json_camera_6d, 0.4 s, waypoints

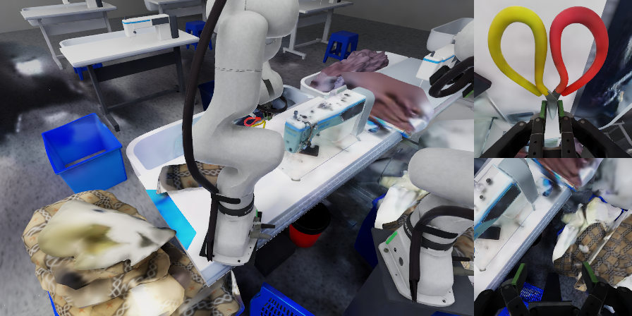R 667 -203 811, 9 40 91, 98 13 -16, 86. L 152 -206 1263, 22 50 84, -66 -55 50, 17. Camera 739, 0 -77 -64
{"right": {"position": [0.667, -0.203, 0.811], "rotation": [0.184, -0.907, 0.380, 0.979, 0.133, -0.155], "gripper": 0.086}, "left": {"position": [0.152, -0.206, 1.263], "rotation": [-0.716, 0.666, -0.208, -0.662, -0.554, 0.505], "gripper": 0.017}}

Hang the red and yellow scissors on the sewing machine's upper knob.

{"right": {"position": [0.667, -0.203, 0.811], "rotation": [0.184, -0.907, 0.380, 0.979, 0.133, -0.155], "gripper": 0.086}, "left": {"position": [0.172, -0.234, 1.187], "rotation": [-0.818, 0.553, -0.159, -0.560, -0.701, 0.441], "gripper": 0.000}}
